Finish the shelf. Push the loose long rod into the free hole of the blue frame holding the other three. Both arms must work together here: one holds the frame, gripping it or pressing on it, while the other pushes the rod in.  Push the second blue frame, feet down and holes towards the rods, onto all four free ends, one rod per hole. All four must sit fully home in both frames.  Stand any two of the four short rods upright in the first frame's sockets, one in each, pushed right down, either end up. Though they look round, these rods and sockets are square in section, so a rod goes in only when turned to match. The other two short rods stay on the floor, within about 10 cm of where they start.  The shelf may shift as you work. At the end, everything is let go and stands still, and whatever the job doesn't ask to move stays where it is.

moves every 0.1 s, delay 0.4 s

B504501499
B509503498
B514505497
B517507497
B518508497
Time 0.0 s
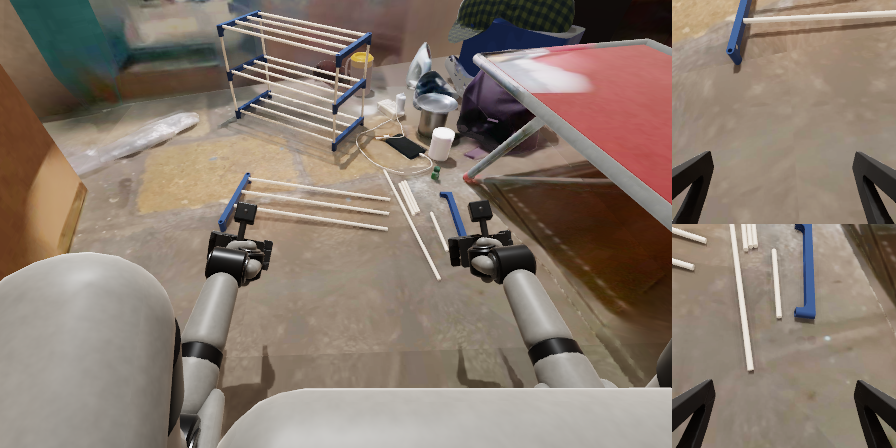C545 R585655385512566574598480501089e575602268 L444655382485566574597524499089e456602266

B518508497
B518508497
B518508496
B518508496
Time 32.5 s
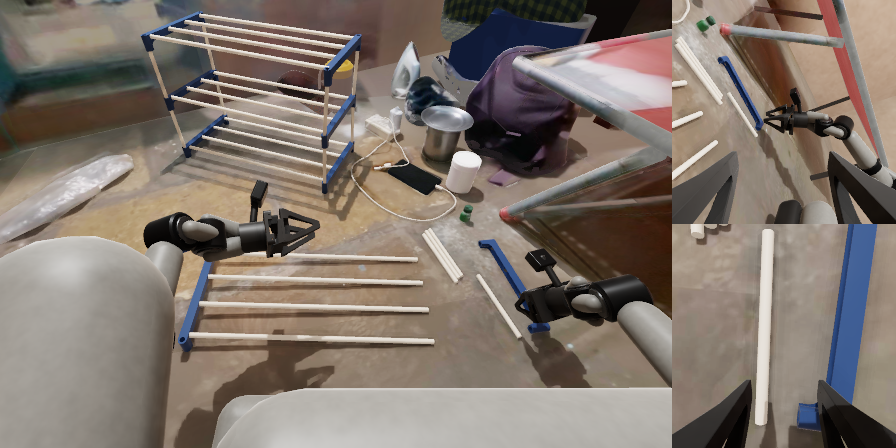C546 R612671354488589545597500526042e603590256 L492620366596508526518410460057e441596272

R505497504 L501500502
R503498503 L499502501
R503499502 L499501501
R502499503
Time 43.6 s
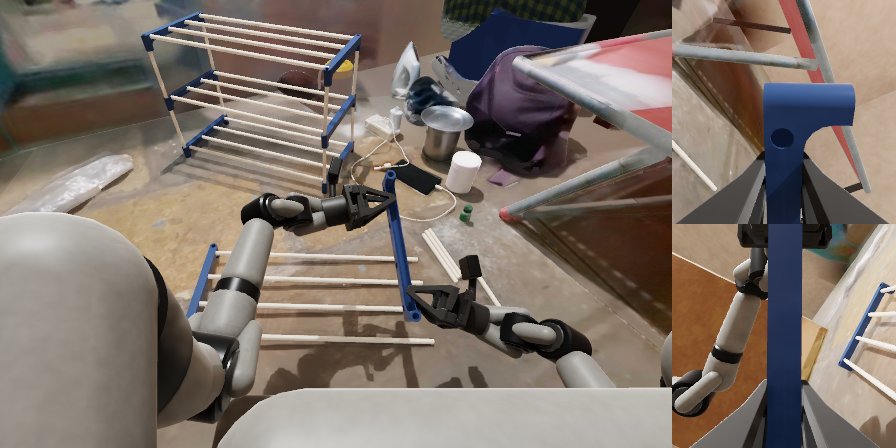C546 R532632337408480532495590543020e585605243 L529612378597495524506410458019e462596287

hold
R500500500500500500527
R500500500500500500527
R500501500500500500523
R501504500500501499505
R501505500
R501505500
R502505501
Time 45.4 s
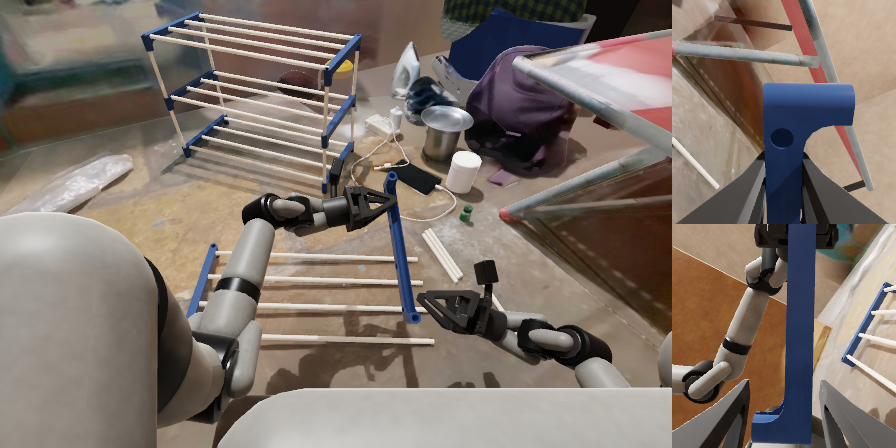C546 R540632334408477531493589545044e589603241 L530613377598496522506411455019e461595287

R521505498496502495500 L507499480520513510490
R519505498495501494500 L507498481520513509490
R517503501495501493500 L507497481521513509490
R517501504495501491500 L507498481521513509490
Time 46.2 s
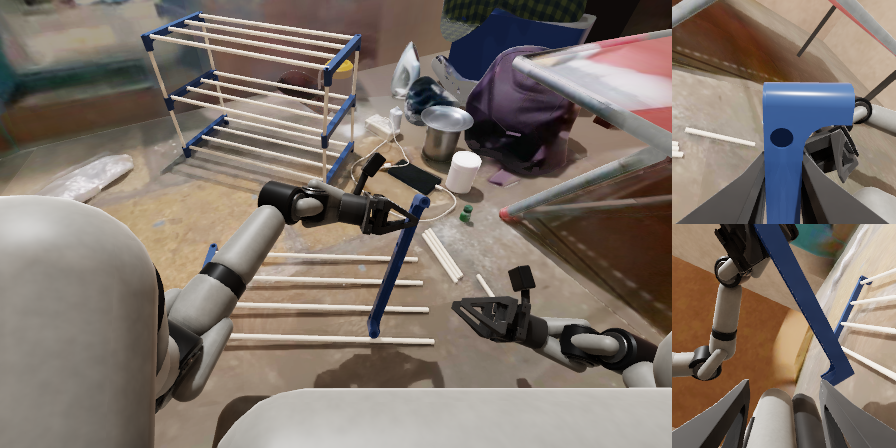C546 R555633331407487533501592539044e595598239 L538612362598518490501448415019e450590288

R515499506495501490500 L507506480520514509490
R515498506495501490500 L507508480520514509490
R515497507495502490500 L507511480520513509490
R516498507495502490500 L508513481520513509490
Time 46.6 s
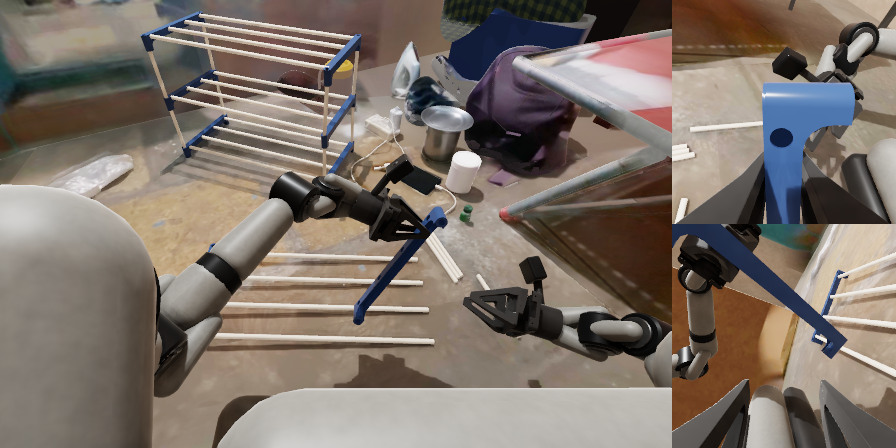C546 R559631333406500535512594532044e598596240 L542612354591535480489473404019e447586289

R513499507495501491500 L508516482520513509490
R511499507495501491500 L508517483520513509490
R507499508496502492500 L508518483521513509490
R504501509497502493500 L508518482521513509490
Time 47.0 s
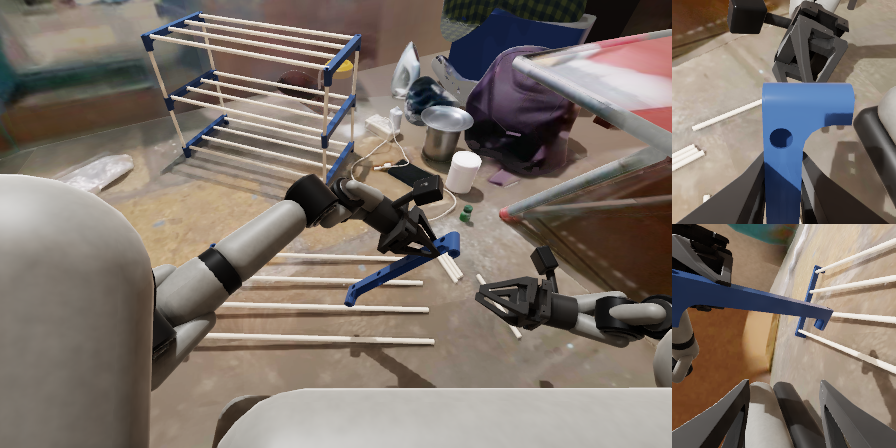C546 R564630335407513535523594526044e600595241 L545616345581553475472497404019e444582290

R497504509498501495500e501500507 L508517482520513509490
R493505509498501496500e501500507 L508517483520513509490
R487508509499501497500 L509517484520513508490
R486509510499501497500 L511516483520514508490
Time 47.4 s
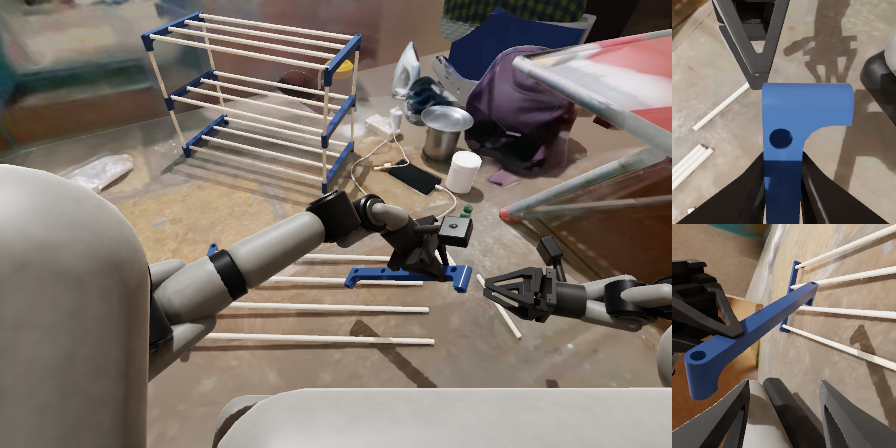C546 R567629337409524535532592520044e601594244 L549624338568570479454518413019e444580291

R483510511 L511513484519513507490
R484509510 L510512485518512507490
R489509509e498502505 L508510489514509505490
R492509508e500500504 L507508491511507504490
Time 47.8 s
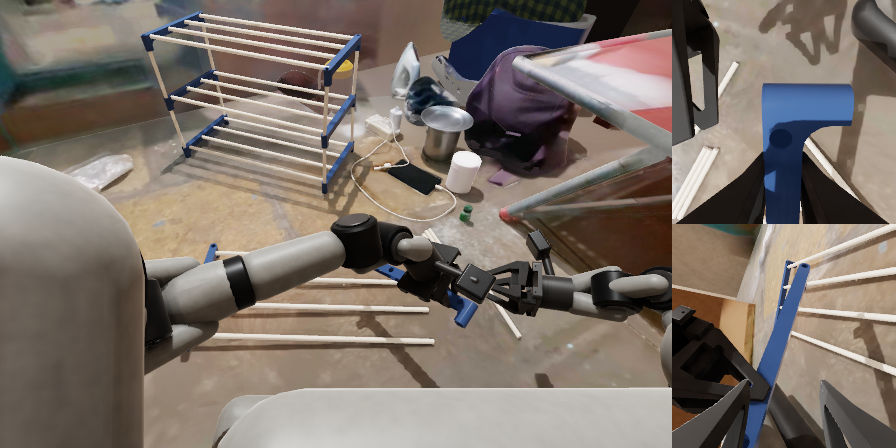C546 R562630340410528534535592518044e600595246 L552632330554584489436532430019e445577293

R497508505 L504505497508504503490
R501506505 L502503499505502502490
R502506503 L501502501
R503506503 L500501502
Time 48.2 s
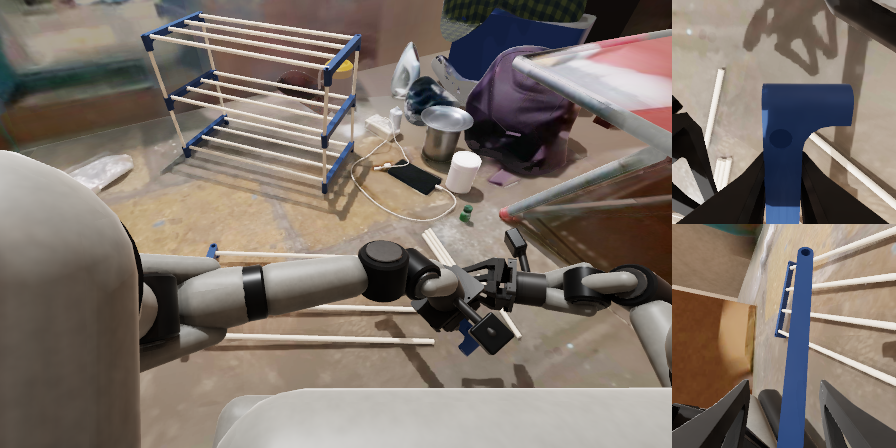C546 R554631343410527534535592518044e597597249 L555637324545589499422539450019e448576294

R504505502
R503505502
R504505502
R504505502
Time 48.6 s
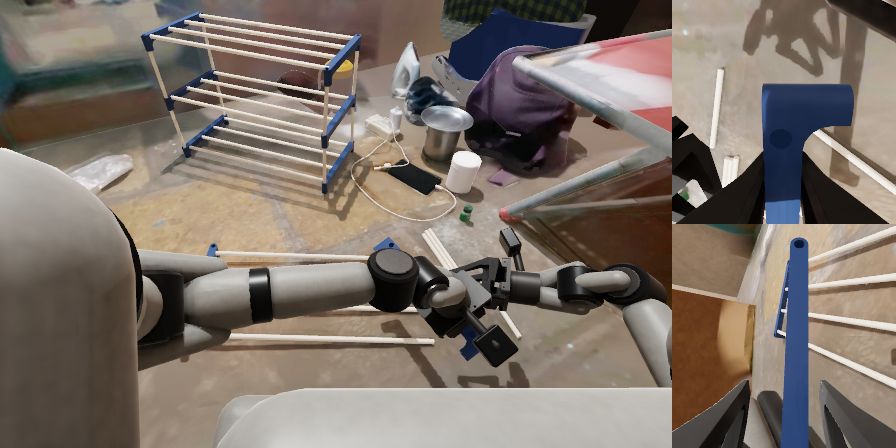C546 R553632343410528534535592518044e597597250 L556638323543590503420540455019e449575295

R504505502
R503505502
R503505502
R504505502
R504505502
R503505502
R504505502
R498509504499502498500
R493513505498502497500
R486517508497502497500
R484519510497502496500
R485516510498502497500
R488511509
R494509508
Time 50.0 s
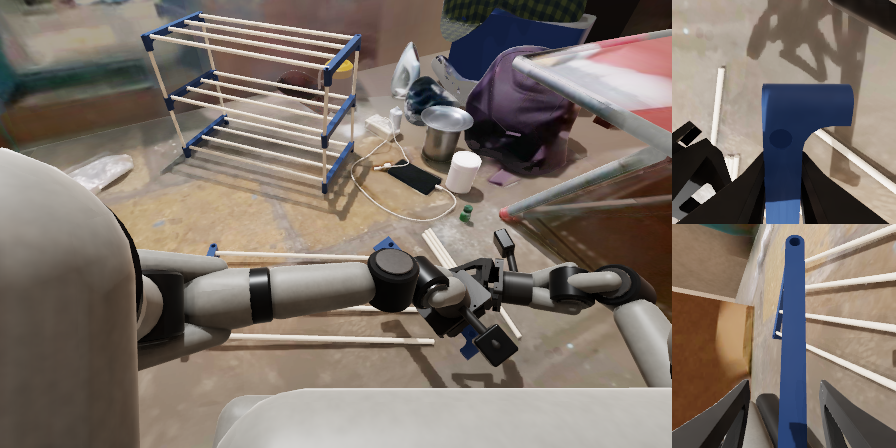C546 R550634344411529534536592517044e595598251 L556638323543590504420540455019e449575295

R497508506e501500504
R501507504500501497500e503499502
R503506502
R506505502
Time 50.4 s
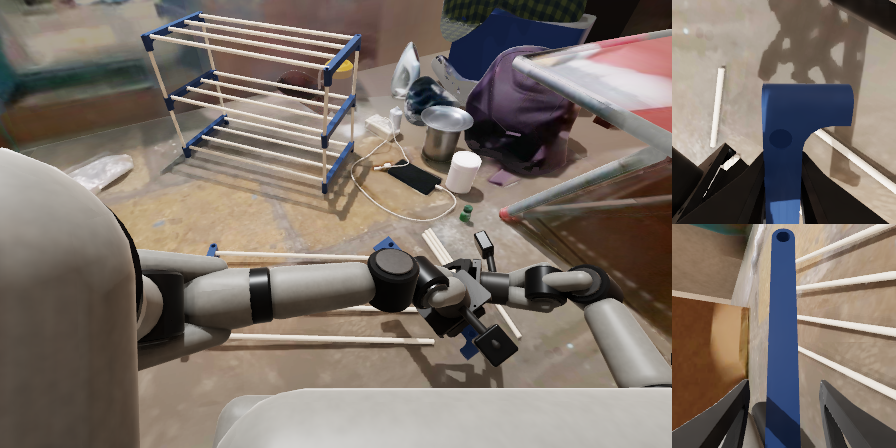C546 R543638347411530534537592514044e591601253 L556638323543590504420540455019e449575295

R505505502
R505505501
R505505501
R505506501
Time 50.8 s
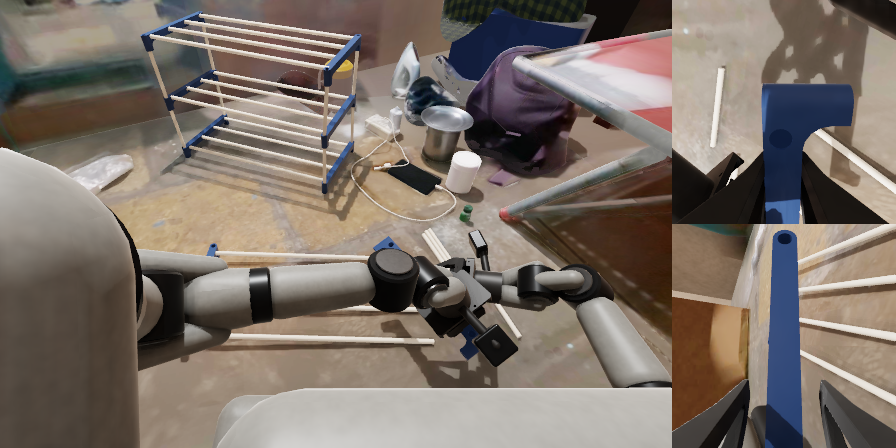C546 R542638348411530534537592515044e590601254 L556638323543590504420540455019e449575295

R505506501
R505506501
R505506501
R505506501
R505505501
R505505501
R504505501
R503505501
R504504501
R504505501
R504505501
R504504501
R504504501
R503505501
R503505501
R504504501
R504504502499501499460
R503505501499501499460
R502505501499501498470
R503505501500501498482
R503505501500501498482
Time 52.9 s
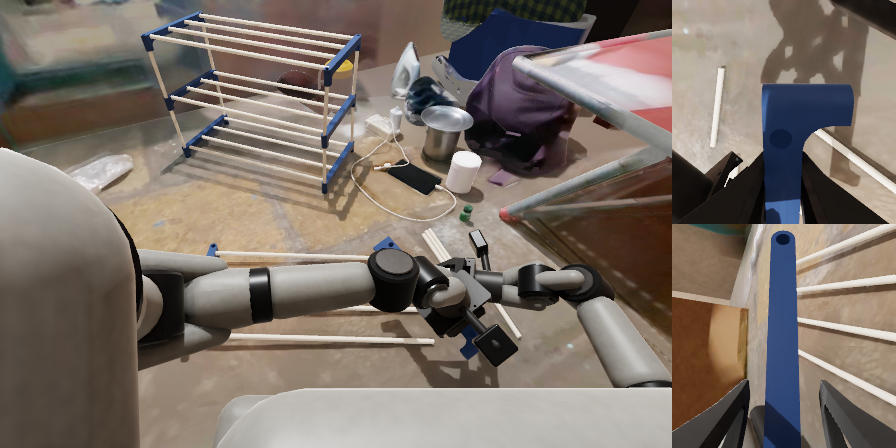C546 R542639348411531535537592515037e591600254 L556638323543590504420540455019e449575295

R504505501500501498482
R503505502
R503505502
R503505502
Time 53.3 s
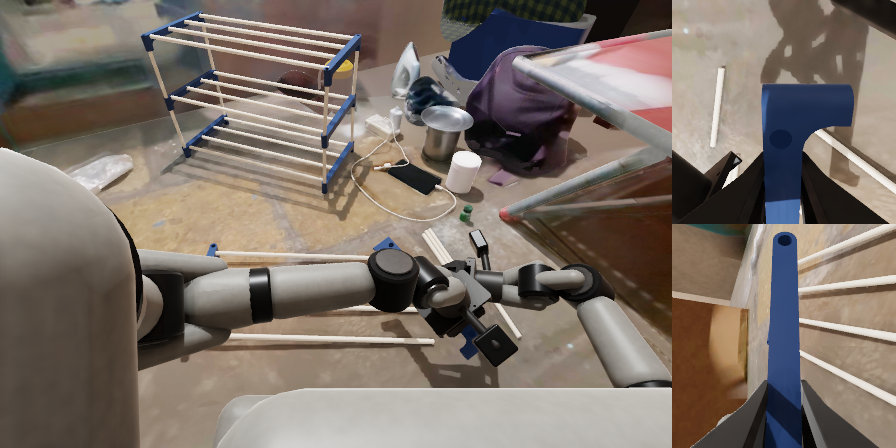C546 R542638348411531535537592515019e591600254 L556638323543590504420540455019e449575295

R503505501
R503505501
R503504502
R503505502
R503505502
R503505501
R503505501
R503505502
R503505502 L500501500500500500517
R503504502 L500501500500500500517
R503504501 L500501500500500500516
R503504501
R503504501
R502504501
R502504501
R502504501 L495491499
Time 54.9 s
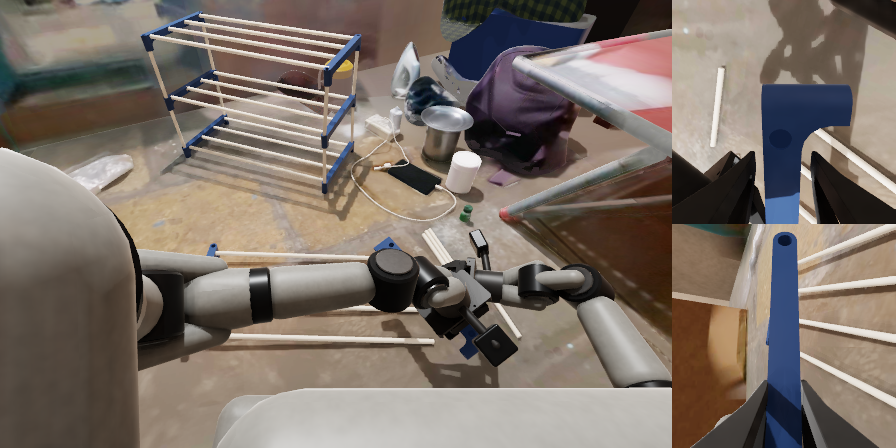C546 R542639348412531535538591515019e591600254 L556638323543590504420540455035e449575295

R502504501 L490481499
R503504501 L483469500
R503504501 L477466500498498500500
R506507504500503494490 L475481507495493498500
R510510507501505490490 L476500510492489497500
R517514512503509483490 L477519509489485496500
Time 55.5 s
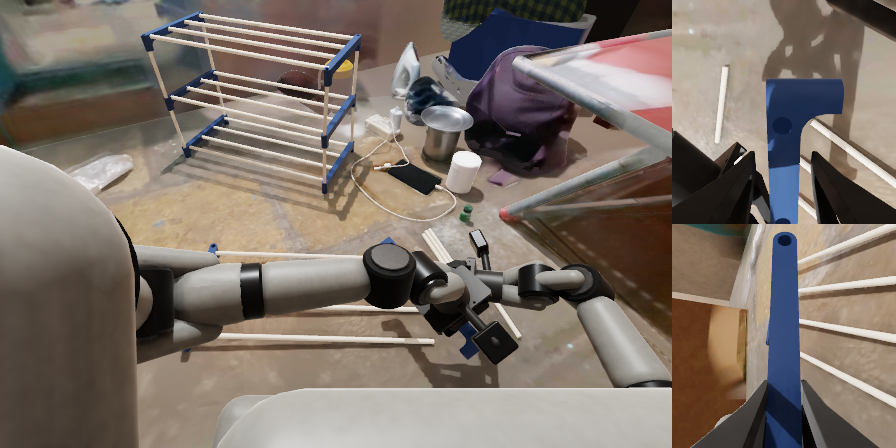C546 R542639348412531535538591515019e591600254 L554633322543590504420540456035e446573295

R522517515504512479490 L481525506487484495500
R522518515504513478490 L482526507487484494500
R522519515503512478490 L481527509487484494500
R523518515503512477490 L480528508487484495500
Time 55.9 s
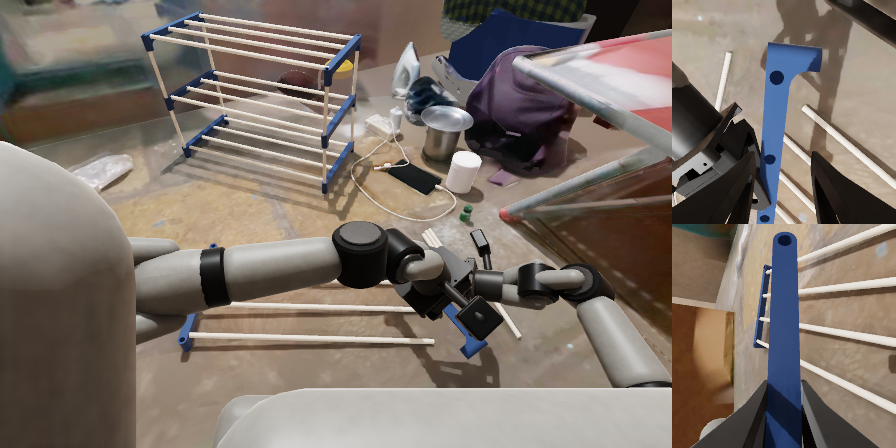C546 R544641350416539539547587514019e590601254 L546626325546589502426540445035e438569293

R523517515504513477490 L481527507487484495500
R519516515504512478490 L482526507487484494500
R520519513503512478490 L481527509487484494500
R522517514504512478490e477510502 L481528508487484494500
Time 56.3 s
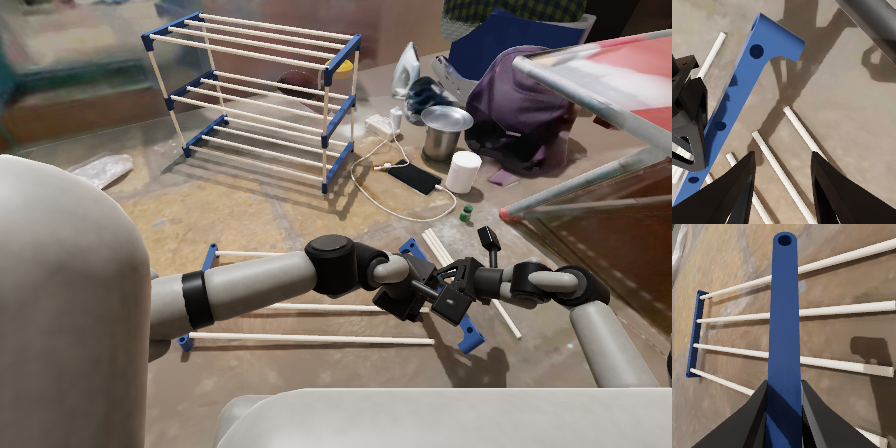C546 R554648356440559553574567508019e586604251 L539635328553585498444534425035e435574287

R523516515504513478490e472511504 L482527506488484494500
R521518514503513479490 L483526506488485494500
R520518513503512479490 L483526506487485494500
R521518513503511480490e474507510 L486527507488485494500
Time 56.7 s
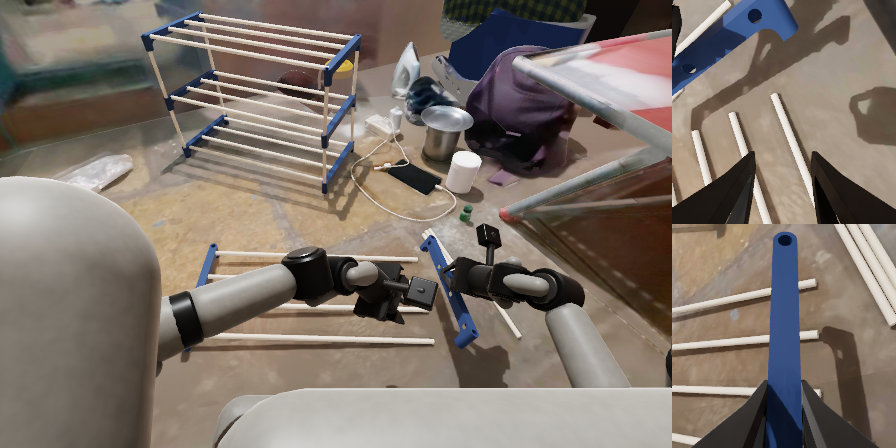C546 R562653362471570565592540498019e581606251 L531645332560580497465523409035e433579281

R519517513503510482490e470507512 L491527506490486494500
R508523508502507491490 L505530502493492495500
R505527504501504495490 L515533501496496497500
R504524502500502497490 L522529500498498497500
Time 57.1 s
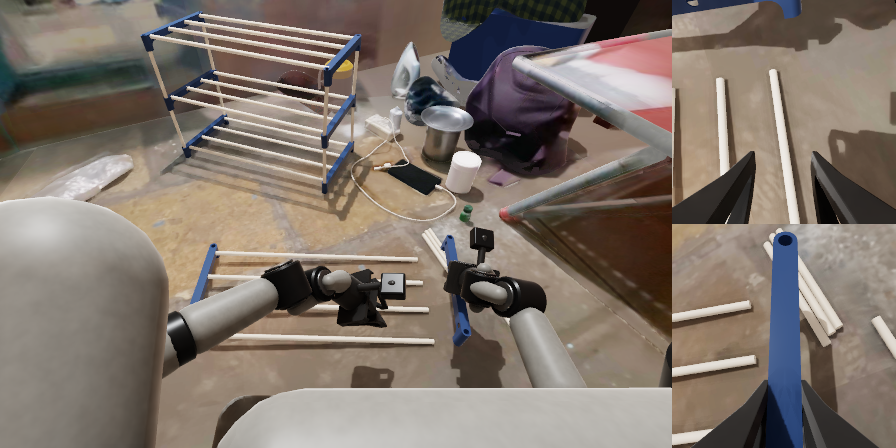C546 R571661367504571570598511484019e572609253 L523655336566575498487508401035e433584277

R502520501e479503505 L521523500
R500512503e476504503 L514515502
R499509501 L509509502
R499507499 L505503503
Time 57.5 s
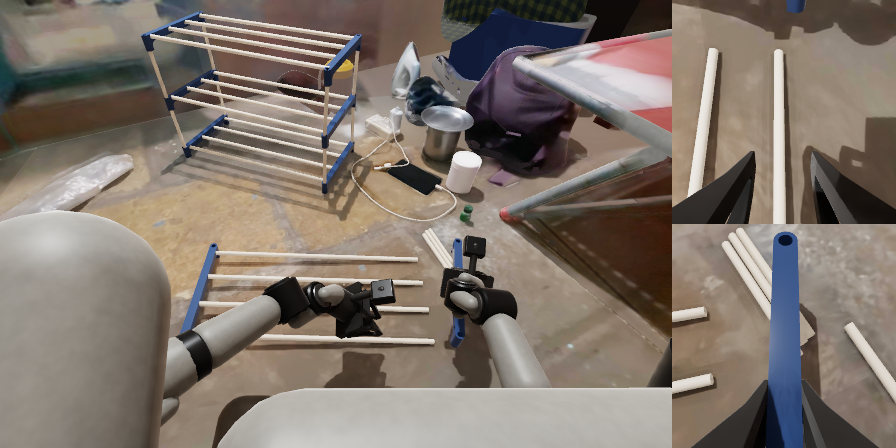C546 R575670369518568571597499476019e565610257 L524667337569572498498499400035e439590275

R503504498 L502501503
R504502499 L500501502
R503501499
R504501499
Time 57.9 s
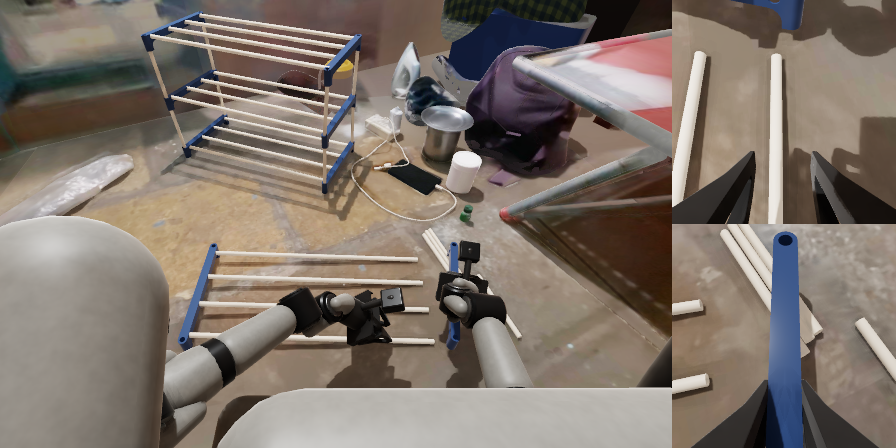C546 R574674371518567572597499477019e559611258 L529673336570571498499498400035e445594275

R503502499
R503502499
R503502499
R503502499
R503502499
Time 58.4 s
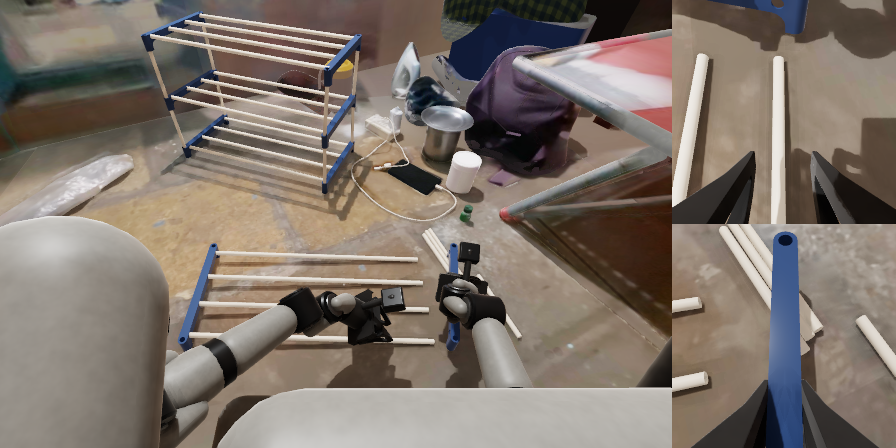C546 R574674370518568572597499477019e559611258 L529673337571571498499499400035e445594275

R503501500
R502501499
R501502499
hold
hold
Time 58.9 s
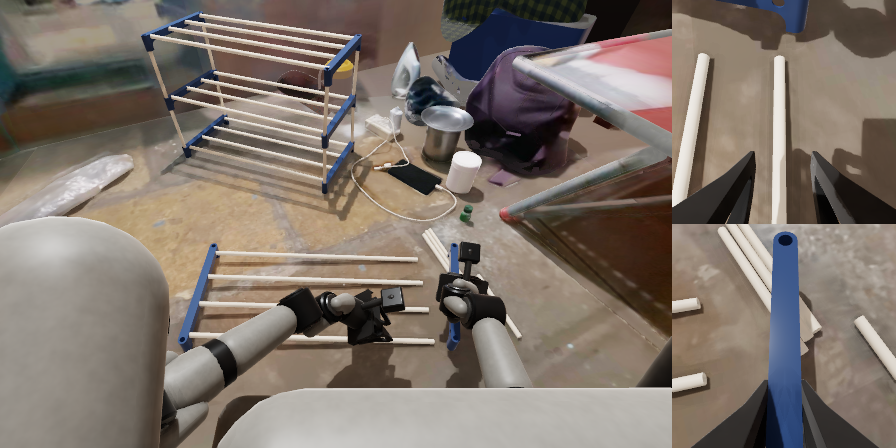C546 R574674370518567572597498477019e559611258 L529673337571571498499499400035e446595275

R501502499
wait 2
R499502500 L502507501
R496502500500499501490 L504513501
R494503500 L507520501500500501500
R491503500501499501490e482503498 L509523501
R491503500e478503498 L508520501
R490503499501499503490 L505516500
R494500501 L503510500
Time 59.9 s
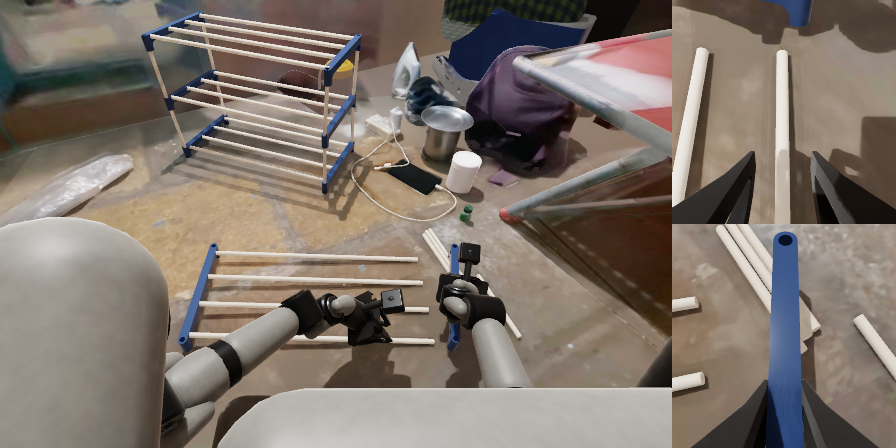C546 R574675370518567571597498476019e558611258 L530677337570571499499499400035e448596276

R498500501 L502507500
Re490501500 L502503501
Re490501500
R497500500
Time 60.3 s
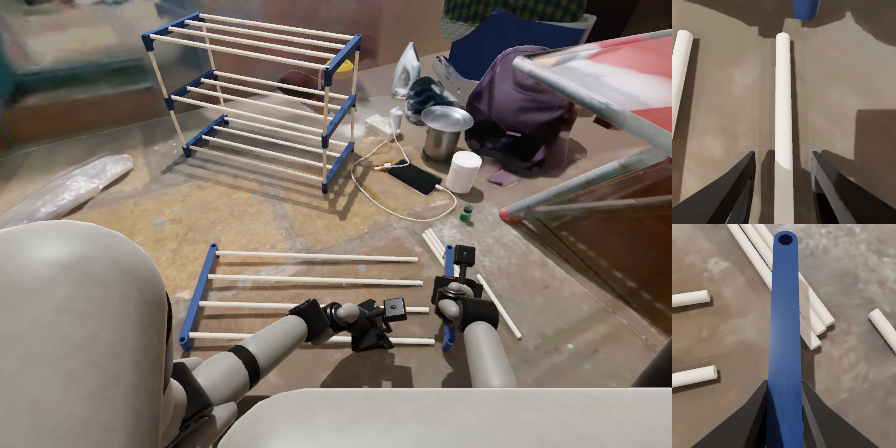C546 R571676370516567572598500478019e553611258 L532684338570571499499499400035e454598277

R497499501
R498499501
R498500501
R498500501
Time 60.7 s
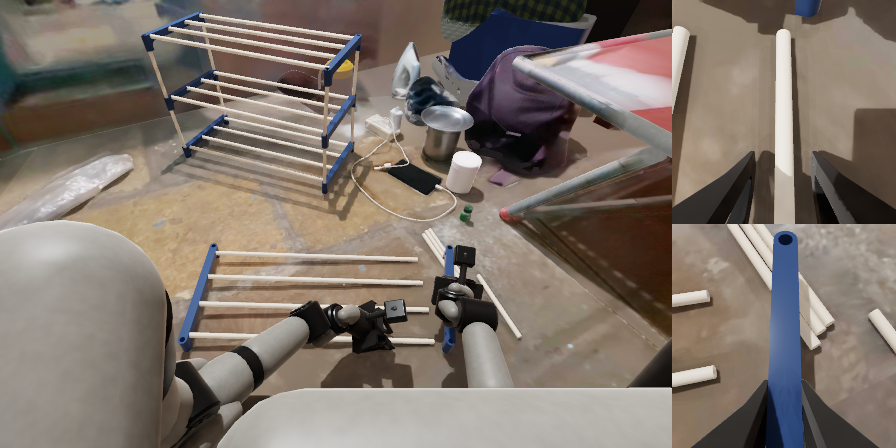C546 R571676370516567572598500478019e551611258 L532685338570571499499499400035e456598277

R498500501
R498500501
R498500501
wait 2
L499501500500500500465
L500501500500500500465
L500501500500500500479
Re495501500 L500501500500500500490
Re495501500 L499501500500500500490
L499501500500500500490
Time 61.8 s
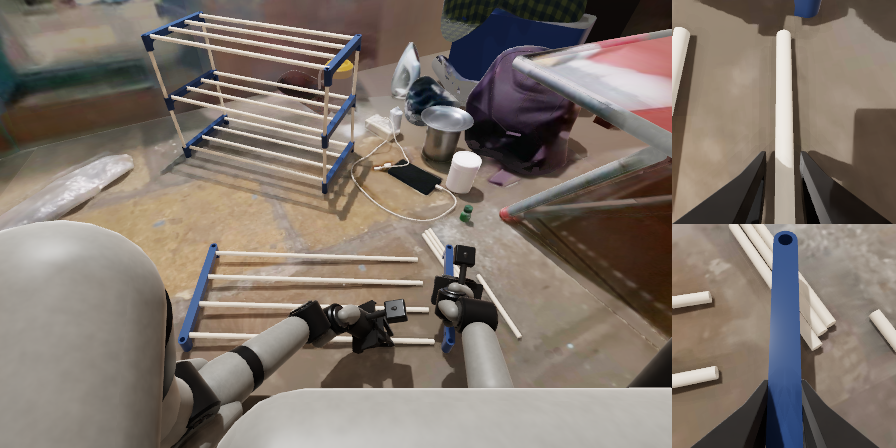C546 R571676370516567573598500478019e551611258 L532685338570571499499499400016e456598278

R502503498
R502503497
R499502498 L500494499500500498490
R498502499 L500487499500500496490
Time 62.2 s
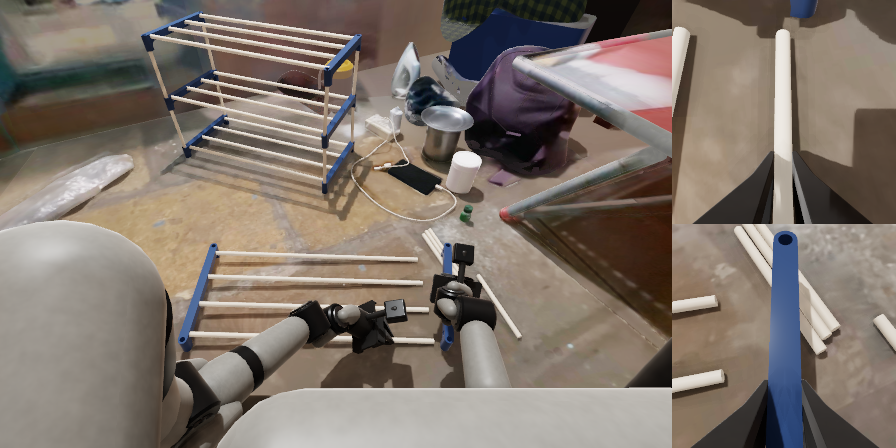C546 R570675371515566573598501479019e550611258 L532685338570571499499499400010e455598277

R498501500e499501500 L499490498e491500496
R497501500 L499490497500500498490
R496501500 L500487496499500497490
R497501500 L500489496499501497490
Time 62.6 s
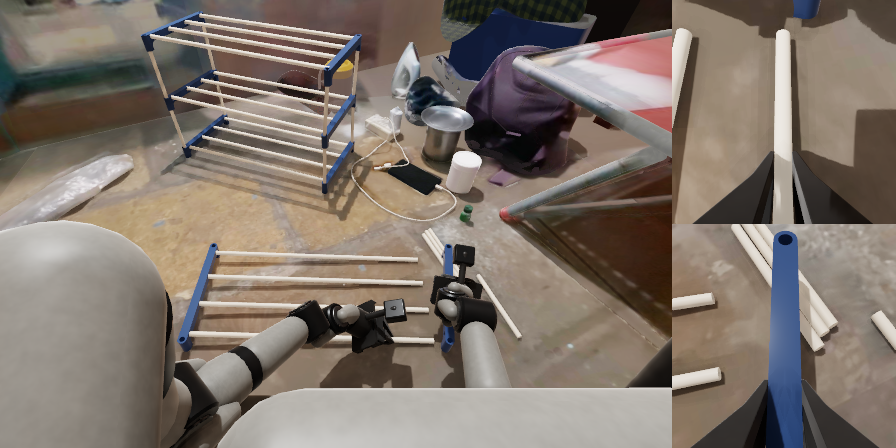C546 R570676370516567573598501478019e549611258 L532684338571570499499500400010e455598277

R497501500 L500495494
R497501500 L501499495
R497501500 L502500496
L502501496
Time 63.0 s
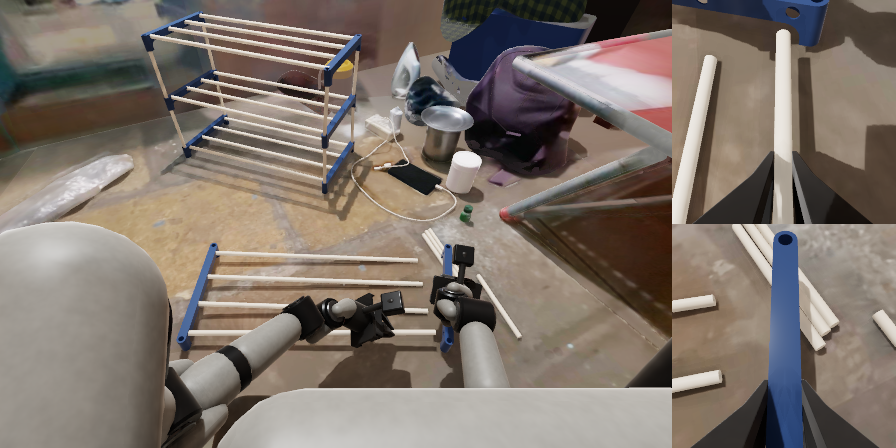C546 R570676370516567573598501478019e549611258 L532678339574567501500502400010e451597276

L502501496
L502501496
L502501496
L501501497
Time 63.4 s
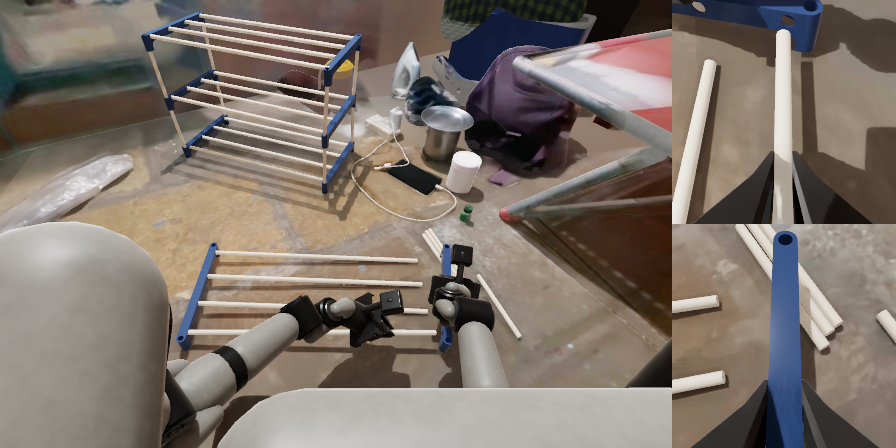C546 R569676370516567573598501478019e549611258 L531677338575566500499501400010e450597275

hold
hold
hold
L500502499
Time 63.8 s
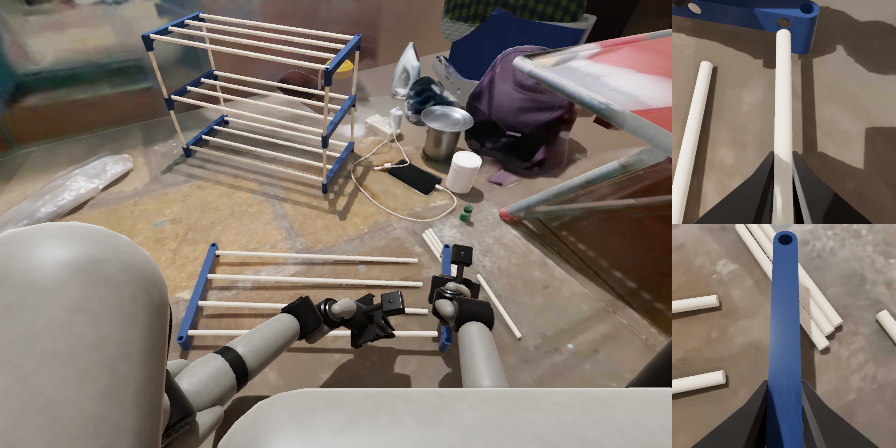C546 R569676370516567573598501478019e549611258 L532677338575566500499501400010e450597275

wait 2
R499501500
R497501500
R495502499
R496502499e503501499 Le500501500
R497502499
R496501500
R498501500e501501500 Le500501499
R496500501
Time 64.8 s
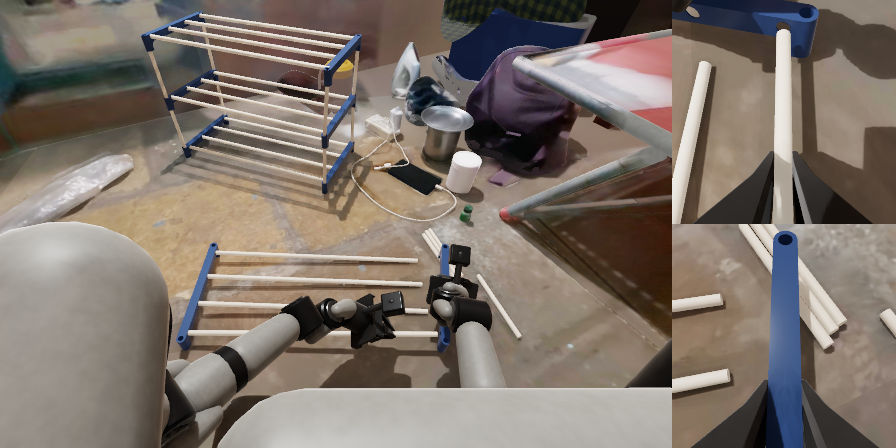C546 R568676370516567573598500478019e548611258 L532677337575566499499501400010e450597275

R497499502
R498499503
R499499503e502501502 L499501501e500501500
R499500501
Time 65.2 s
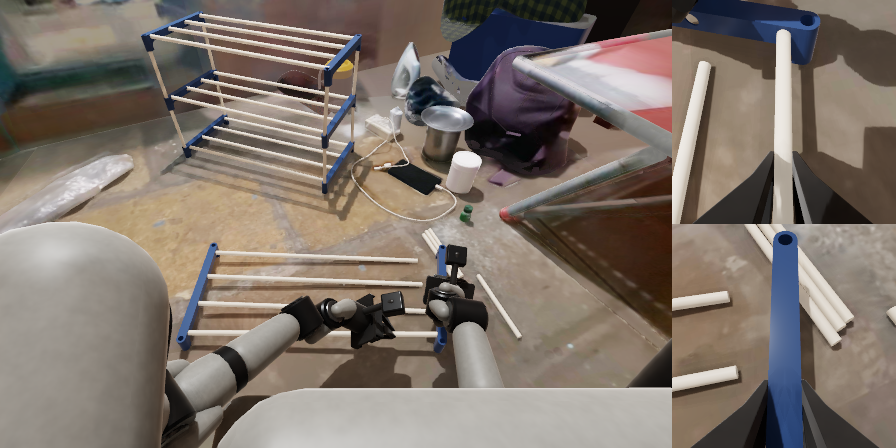C546 R566676370516567572598500478019e549611257 L532677337575566499499500400010e450597275

R498499503
R499500502
Re502501501 Le500501500
R498501500
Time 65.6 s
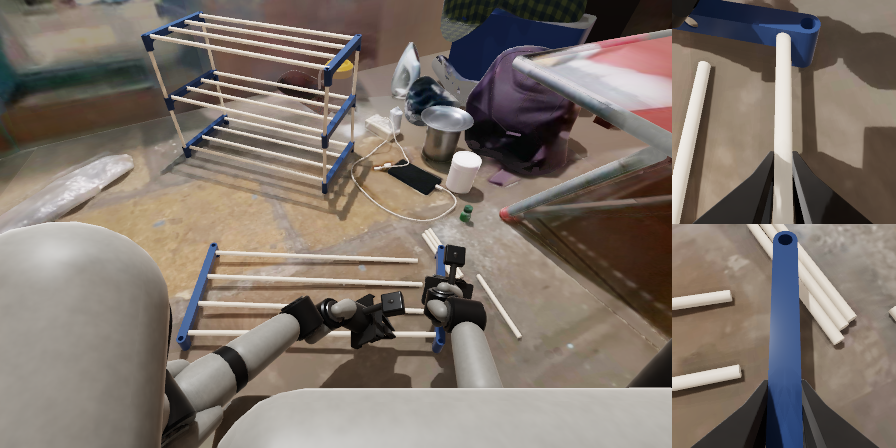C546 R565676370516567572598500478019e548611258 L532677337575566499498500400010e450597275

hold
hold
hold
hold
